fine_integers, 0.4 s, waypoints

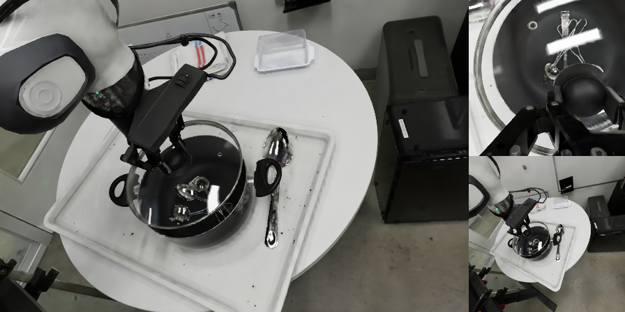R 512 -83 195, 0 0 -100, -100 -1 0, 46. Camera 358 -449 615, 38 48 -79, 48 -83 -27
51209,-8266,19451,-22284,22143,12,4554

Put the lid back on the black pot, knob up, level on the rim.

50992,-8136,17703,-22253,22190,89,545
